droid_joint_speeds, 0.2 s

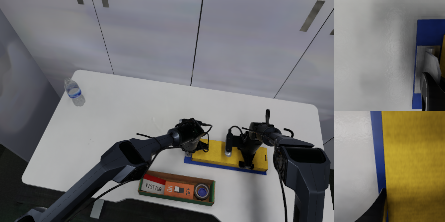R joints 7 145 -90 0 37 -83, 424 -248 27, 0 0 -100, 100 2 0, 91. L joints -42 164 -132 8 58 -47, 408 -29 26, 9 1 -100, 4 -100 0, 3. Camera 17 -16 958, 51 10 -85, 19 -98 0

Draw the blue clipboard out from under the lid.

[0.06, -0.20, 0.10, -0.01, 0.11, 0.07, 0.22, 0.03, -0.33, 0.39, -0.03, -0.08, 0.04, 1.00]
